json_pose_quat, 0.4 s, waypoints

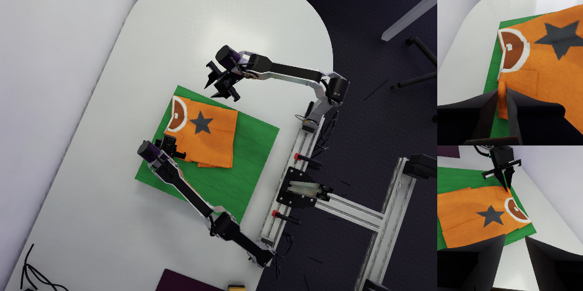R 427 -213 196, 52 45 -73, 84 -42 34, 36. L 531 16 106, 32 -48 -81, -94 -9 -32, 12. Camera 295 61 1222, 3 -9 -100, -93 -36 1
{"right": {"position": [0.427, -0.213, 0.196], "rotation": [0.035, -0.758, -0.538, -0.368], "gripper": 0.036}, "left": {"position": [0.531, 0.016, 0.106], "rotation": [0.062, 0.676, -0.671, 0.298], "gripper": 0.012}}

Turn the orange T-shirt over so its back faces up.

{"right": {"position": [0.525, -0.168, 0.156], "rotation": [0.077, -0.642, -0.722, -0.246], "gripper": 0.035}, "left": {"position": [0.531, 0.015, 0.105], "rotation": [0.064, 0.676, -0.671, 0.299], "gripper": 0.000}}
